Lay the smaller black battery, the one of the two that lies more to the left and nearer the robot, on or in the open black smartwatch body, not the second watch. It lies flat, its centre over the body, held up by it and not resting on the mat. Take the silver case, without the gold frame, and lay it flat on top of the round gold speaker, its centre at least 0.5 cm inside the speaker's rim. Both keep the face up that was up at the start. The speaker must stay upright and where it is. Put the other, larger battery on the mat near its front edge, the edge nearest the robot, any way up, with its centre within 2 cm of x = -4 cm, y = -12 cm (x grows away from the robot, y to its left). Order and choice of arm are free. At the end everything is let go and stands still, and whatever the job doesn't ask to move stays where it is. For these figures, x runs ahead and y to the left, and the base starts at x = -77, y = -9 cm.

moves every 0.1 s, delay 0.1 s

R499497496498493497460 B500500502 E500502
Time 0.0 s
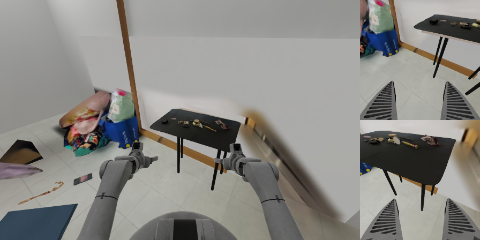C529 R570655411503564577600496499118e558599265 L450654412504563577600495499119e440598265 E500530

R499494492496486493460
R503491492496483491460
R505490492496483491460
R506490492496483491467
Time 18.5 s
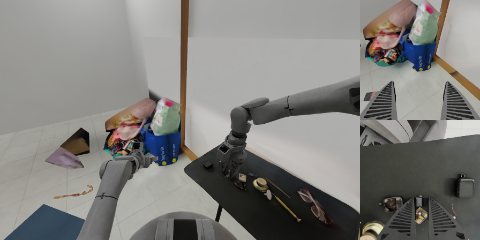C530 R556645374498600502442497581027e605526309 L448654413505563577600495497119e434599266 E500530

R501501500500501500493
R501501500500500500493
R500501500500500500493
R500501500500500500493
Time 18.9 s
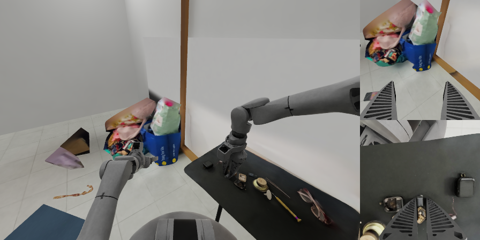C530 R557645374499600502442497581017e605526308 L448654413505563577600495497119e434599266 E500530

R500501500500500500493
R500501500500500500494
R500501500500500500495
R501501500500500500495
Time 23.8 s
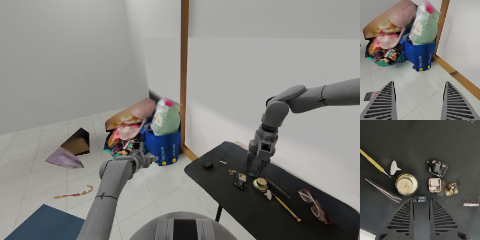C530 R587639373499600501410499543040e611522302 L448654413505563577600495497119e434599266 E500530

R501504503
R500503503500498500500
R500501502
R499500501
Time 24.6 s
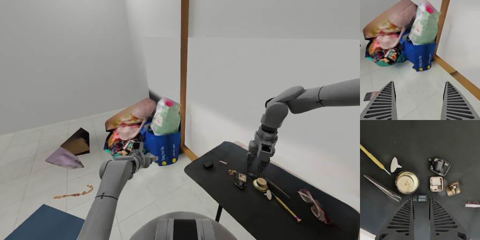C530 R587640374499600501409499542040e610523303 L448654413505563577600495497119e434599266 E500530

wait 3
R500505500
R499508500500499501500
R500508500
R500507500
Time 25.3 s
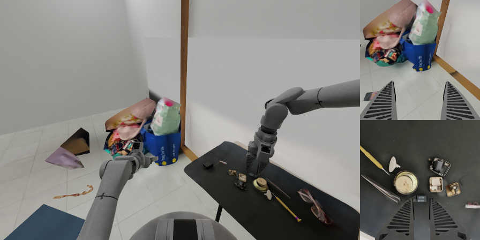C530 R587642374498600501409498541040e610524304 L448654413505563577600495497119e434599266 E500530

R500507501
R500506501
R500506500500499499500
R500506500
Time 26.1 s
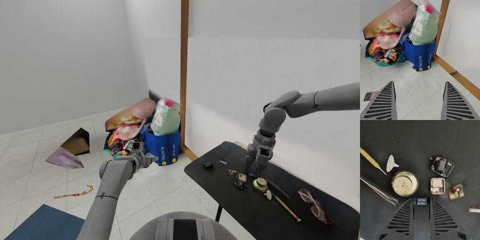C530 R587645374499600501408499540040e609526304 L448654413505563577600495497119e434599266 E500530

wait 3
R500500501500500500495
R500500501500500500495
R500500501500500500493
R500501500500500500493
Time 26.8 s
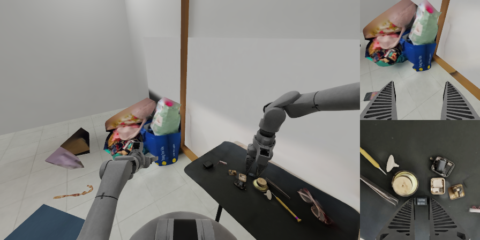C530 R587645374499600501408499540034e609526304 L448654413505563577600495497119e434599266 E500530

R500501500500500500493
R500500500500500500493
R500500500500500500493
R500501500500500500493
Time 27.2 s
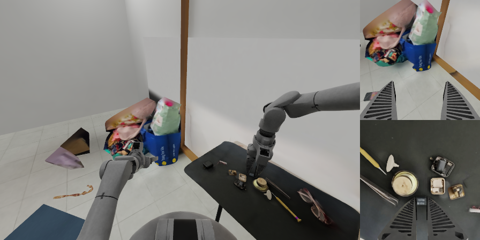C530 R587645374499600501408499540023e609526304 L448654413505563577600495497119e434599266 E500530

R501501500500500500493
R500500500500500500493
R500500500500500500495
R500500500500500500507
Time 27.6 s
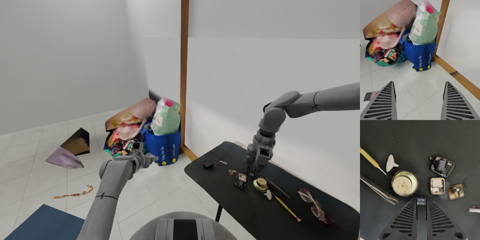C530 R587645374499600501408498540022e609525304 L448654413505563577600495497119e434599266 E500530

R501492500
R501484500
R498480498
R496480495
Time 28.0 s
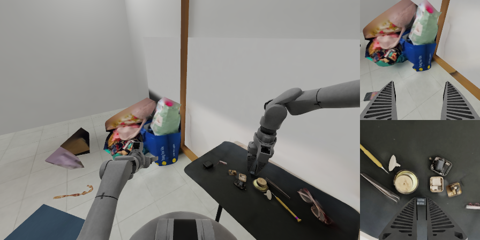C530 R587640374499600501408499540022e611523303 L448654413505563577600495497119e434599266 E500530

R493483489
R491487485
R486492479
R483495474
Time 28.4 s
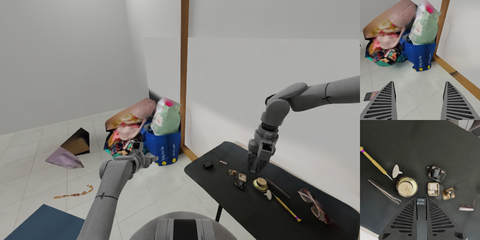C530 R583635368499600501408499539022e614519299 L448654413505563577600495497119e434599266 E500530

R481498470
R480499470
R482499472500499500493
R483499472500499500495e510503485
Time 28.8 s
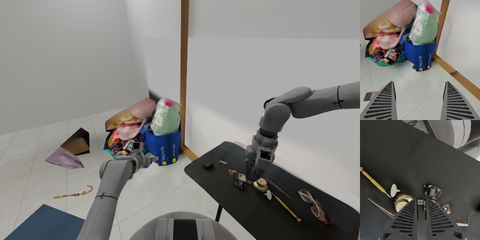C530 R574634356499600501408498539016e619518293 L448654413505563577600495497119e434599266 E500530

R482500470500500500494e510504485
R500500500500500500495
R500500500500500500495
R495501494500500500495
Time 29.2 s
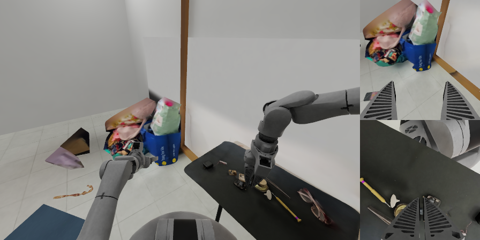C530 R571634351499600501408498539003e621518289 L448654413505563577600495497119e434599266 E500530

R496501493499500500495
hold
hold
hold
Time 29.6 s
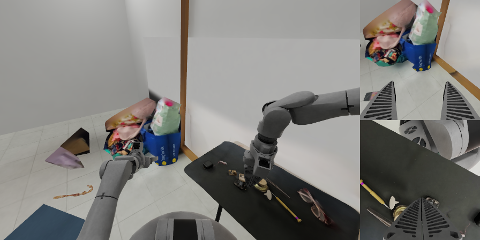C530 R571634350499600501408499539000e621518290 L448654413505563577600495497119e434599266 E500530

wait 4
R505500507500500500540
R510500514500500500540
R514500523500500501528
R516500529500500501507
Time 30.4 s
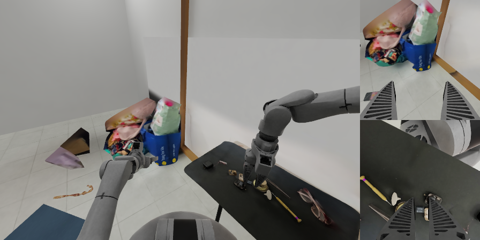C530 R575634355499600501408499539038e619518292 L448654413505563577600495497119e434599266 E500530

R516501528
R513501524
R511501520
R509501517
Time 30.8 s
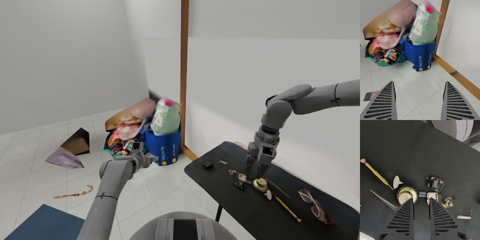C530 R582634365499600501408499539039e616519297 L448654412505563577600495497119e434599265 E500530

R506501514
R504501512
R502501509
R502501507
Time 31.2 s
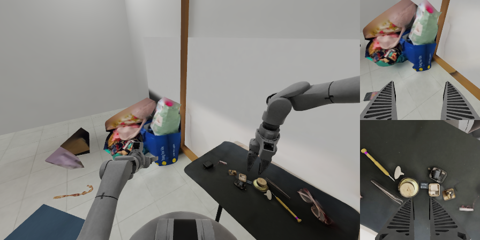C530 R585634370499600501408499539039e614520300 L448654412505563577600495497119e434599265 E500530

R501501506
R500501506
R500500506
R500500506
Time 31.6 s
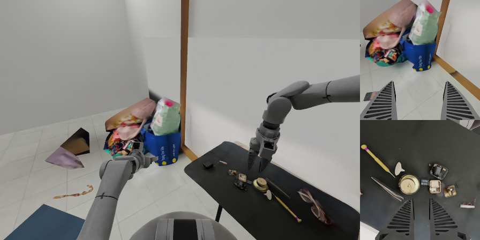C530 R587634372499600501408499539039e613521301 L448654412505563577600495497119e434599265 E500530

R500501506
R499501504
R498501502
R498500502
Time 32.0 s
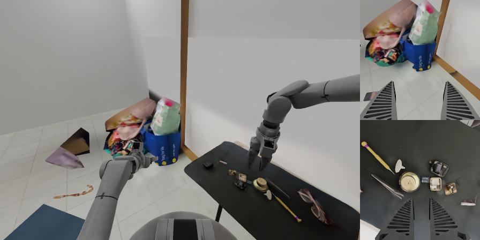C530 R587634373499600500408499539039e612521302 L448654412505563577600495497119e434599265 E500530

R498500502
R497500502
hold
hold
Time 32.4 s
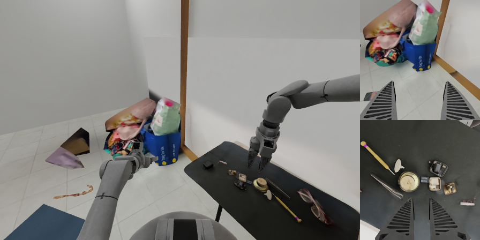C530 R587634373499600501408499539039e612521302 L448654412505563577600495497119e434599265 E500530

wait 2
R499500498500507500495
R497499496500515500495
R500499495500519499495
R500500495500519499500
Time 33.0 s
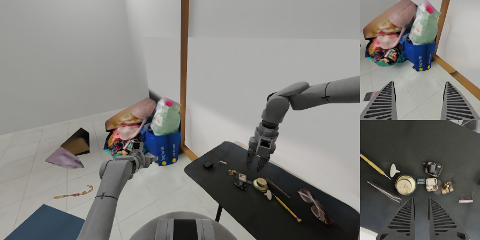C530 R585634372498600501416498554035e613521300 L448654412505563577600495497119e434599265 E500530

R500500494500519499500
R500500494500519499500
R500499494500519499500
R500499494500519500500
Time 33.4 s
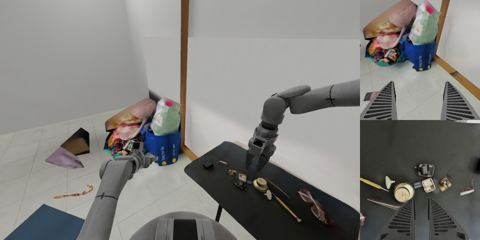C530 R584634371499600501433499575034e616520297 L448654412505563577600495497119e434599265 E500530

R500500494500519500500
R501501493500519499500
R500500493500519499500
R500500493500519499500
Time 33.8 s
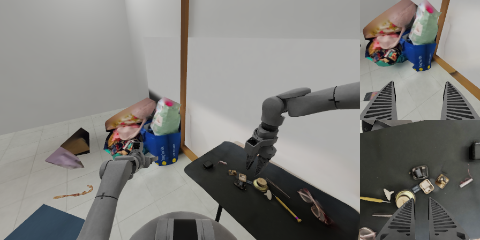C530 R583634368500600502459498591034e618519295 L448654412505563577600495497119e434599265 E500530

R499500494500519500500
R498500495500519500500e500494501
R498500496500518500500e499495502
R499500496500518499500
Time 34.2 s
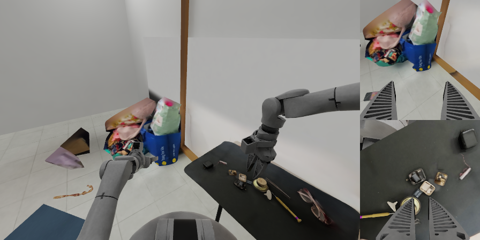C530 R582635366499600501481499598034e618519294 L448654412505563577600495497119e434599265 E500530

R498501496500519499500
R499504494500518499500
R499506494500518499500
R500507494499519500500
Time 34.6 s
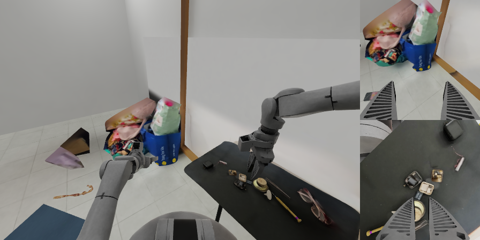C530 R581635365500600502508498600034e617519295 L448654412505563577600495497119e434599265 E500530

R502507495499517500500
R503507497499515499500
R503506497499512499500
R503507497499512499500
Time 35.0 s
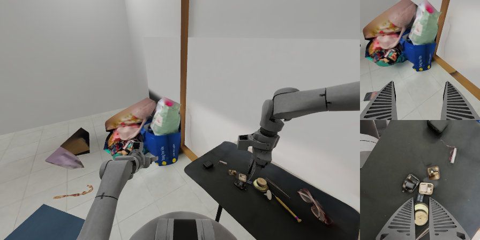C530 R581637364500600502529498596034e616522297 L448654412505563577600495497119e434599265 E500530

R502507498500514500500
R503506498500512499500
R504505496499506499500
R503503497
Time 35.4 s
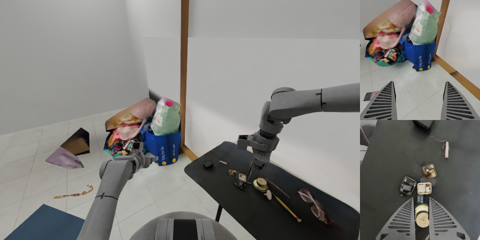C530 R581639364501600502543498590034e615525298 L448654412505563577600495497119e434599265 E500530

R501501498
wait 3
R500505498
R500509498499502500500
R500509499
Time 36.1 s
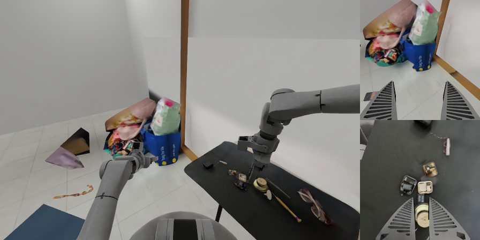C530 R581640363501600501544499590034e615525298 L448654412505563577600495497119e434599265 E500530

R501508500
R500507500
R499506501500501500500
R499506501
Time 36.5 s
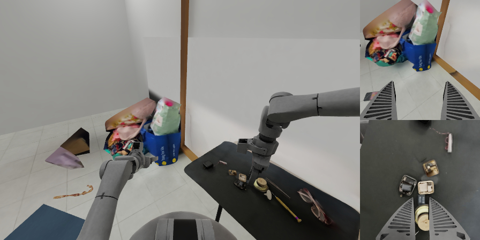C530 R581643363501600501546499589034e615527298 L448654412505563577600495497119e434599265 E500530

R500506501
R500505501
R499502502
R499500502
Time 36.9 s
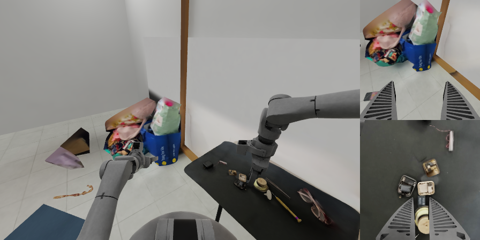C530 R582645363501600500546499589034e614528299 L448654412505563577600495497119e434599265 E500530

R499500501
hold
R499500502
hold
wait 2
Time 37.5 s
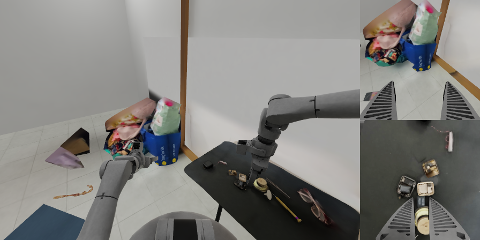C530 R581645363501600501546499589034e614528299 L448654413505563577600495497119e434599266 E500530

hold
R500501500
hold
R500501500
R500502500
R500500500
hold
R500499500
R501499499
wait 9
R500502500
hold
hold
hold
hold
hold
hold
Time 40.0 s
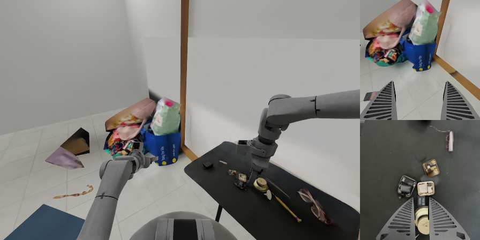C530 R582645363501600501546499589034e614528299 L448654412505563577600495497119e434599265 E500530

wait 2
R500500500500500500495
R500500500500500500495
R500500500500500500493
R500500500500500500493
R500500500500500500493
